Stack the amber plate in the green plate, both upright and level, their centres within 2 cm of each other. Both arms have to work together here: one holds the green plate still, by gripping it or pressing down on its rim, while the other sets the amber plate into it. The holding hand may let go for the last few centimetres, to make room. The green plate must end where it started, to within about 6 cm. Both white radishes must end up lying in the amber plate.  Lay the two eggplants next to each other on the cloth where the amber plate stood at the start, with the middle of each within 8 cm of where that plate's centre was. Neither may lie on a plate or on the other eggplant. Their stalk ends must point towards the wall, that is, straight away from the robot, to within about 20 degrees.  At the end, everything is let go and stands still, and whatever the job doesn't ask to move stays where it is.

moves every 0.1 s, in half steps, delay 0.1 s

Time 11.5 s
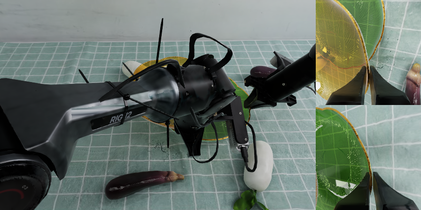C546 R558626369456586527589546498004 L514612338494589544506545411004

L558544505503520497497
L544542503503512497497
L523526505503506497497
L514514505
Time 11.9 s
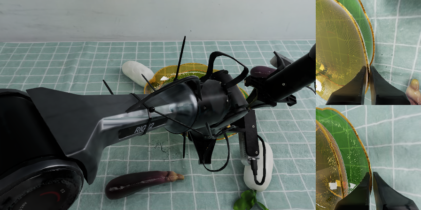C546 R558626369456586527589546498004 L522618338498589545498545411004

R500500500500500500514 L511510505
R501500499500500500510 L510510504
R504498498500500500506 L510510504
R506494497 L509510503
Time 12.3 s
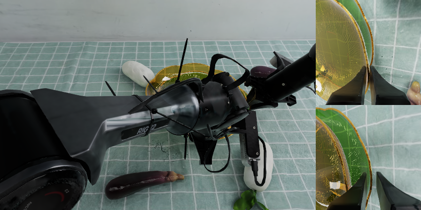C546 R557626369456586526589546498013 L522618339499589545498545411004

R513478493 L509508503
R519464488 L507508501
R532442481 L511510502
R543430475 L516512504497500500497
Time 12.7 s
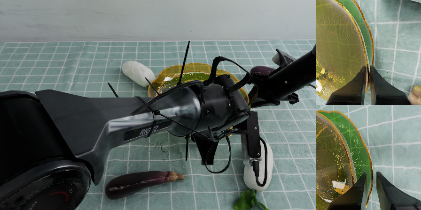C546 R559622368456585528588547498013 L523619339500589546498546411004

R547426470 L517512502
R546426469 L514510500494500500497
R532452475 L507506498
R519476485
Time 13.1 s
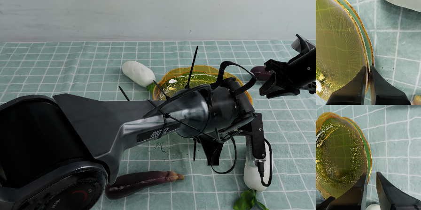C546 R565611365455585528588547498013 L527621340501589545498545411004

R510490493 L497500497497500503514
R507496496 L496498496497500503510
R508496497 L496498496497500503506
R508496497 L493504493
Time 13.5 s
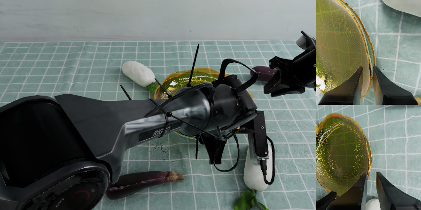C546 R565609364455585527588547498013 L527621340501589545498545411014

R501498479500502494516 L494488489
R492500462500504492516 L494470483
R481504441498510484540 L481452468494498500500
R475508436501516479539 L469438457491496497500
